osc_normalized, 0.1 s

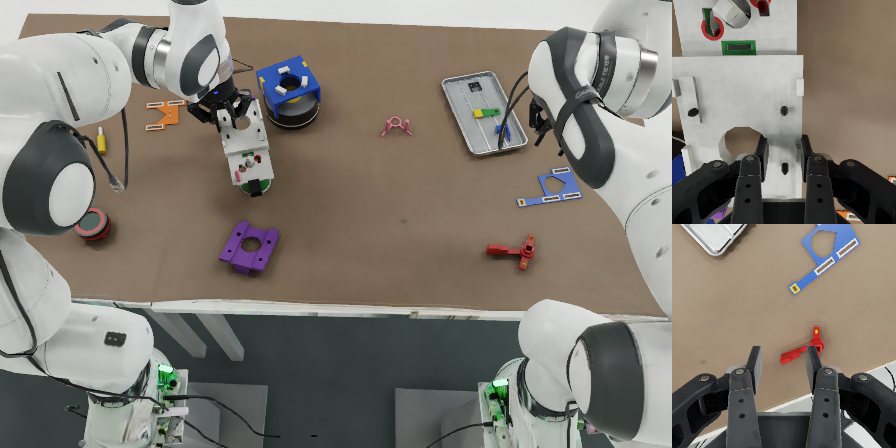R 385 -385 247, 0 0 -100, -45 -89 0, 41. L 520 255 90, -1 -1 -100, -26 97 0, 30. Camera -181 9 1031, 44 0 -90, 3 -100 2

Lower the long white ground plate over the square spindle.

[0.000, 0.000, 0.000, 0.000, 0.000, 0.000, 0.04, 0.000, 0.000, 0.000, 0.000, 0.000, 0.000, 1.00]
